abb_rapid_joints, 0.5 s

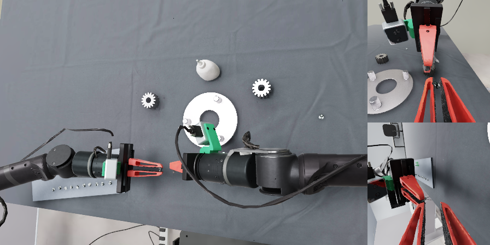R joints 0 141 -51 -47 -25 96, 253 47 110, 0 91 -41, -1 -41 -91, 18. L joints 7 123 -62 -73 24 124, 245 97 107, -3 -99 -15, -100 3 1, 8. Camera 298 -197 703, 8 36 -93, 3 -93 -36
T_ROB_R: MoveAbsJ [0.3,141.1,-51.2,-46.7,-25.4,96.2], vmax, fine, tool0;
T_ROB_R: g_MoveTo 18.2;
T_ROB_L: MoveAbsJ [7.3,123.4,-61.6,-73.4,24.5,124.5], vmax, fine, tool0;
T_ROB_L: g_MoveTo 7.9;

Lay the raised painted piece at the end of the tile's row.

T_ROB_R: MoveAbsJ [13.9,130.6,-45.0,-33.3,-53.4,97.4], vmax, fine, tool0;
T_ROB_R: g_MoveTo 18.4;
T_ROB_L: MoveAbsJ [1.2,107.2,-62.0,-48.8,40.9,102.7], vmax, fine, tool0;
T_ROB_L: g_MoveTo 0.0;
